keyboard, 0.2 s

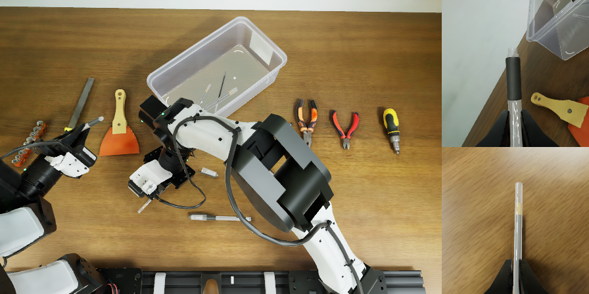R -133 733 172, -37 82 -43, -76 0 65, 7. L -280 606 267, 45 16 88, 51 76 -40, 9. Camera 747, 1 93 36, 100 -1 0

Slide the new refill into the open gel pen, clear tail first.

R> r3 x7 L> x9
